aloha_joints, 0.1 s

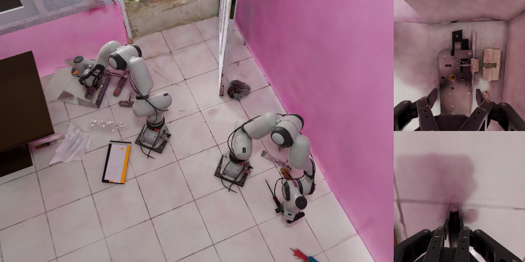R joints -69 28 -44 -140 39 143 -16, -193 -675 17, 11 13 -98, -76 65 0, 25. L joints 50 41 30 -110 -33 142 89, 114 908 24, 1 1 -100, 18 -98 -1, 79. Camera -909 -379 2214, 41 17 -90, 39 -92 1
[0.864, 0.716, 0.531, -1.919, -0.574, 2.484, 1.558, 0.89, -1.200, 0.482, -0.769, -2.440, 0.682, 2.496, -0.283, 0.28]

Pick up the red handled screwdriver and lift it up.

[0.812, 0.642, 0.597, -1.937, -0.524, 2.421, 1.526, 0.89, -1.175, 0.456, -0.799, -2.452, 0.654, 2.485, -0.265, 0.00]
